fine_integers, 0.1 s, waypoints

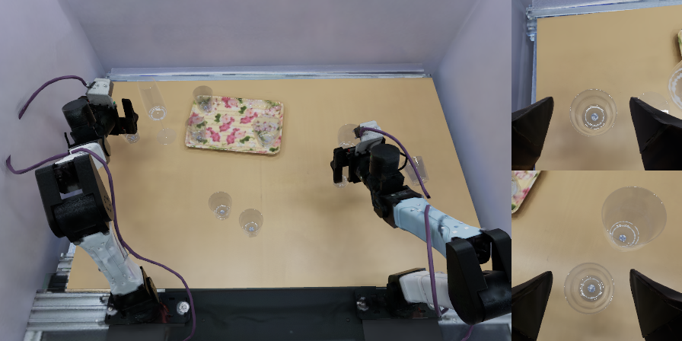R 356 -213 113, 88 23 -42, 25 -97 0, 82. L 517 424 122, 93 -10 -35, -11 -99 0, 83. Camera -160 36 972, 49 0 -87, -2 -100 -1
35621,-21347,11303,-25189,-3205,-16009,8240,51684,42419,12210,25230,-1420,17596,8296

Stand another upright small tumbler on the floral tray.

35592,-21416,11312,-25267,-3060,-15943,8304,52394,41975,12314,25273,-1243,17786,8296
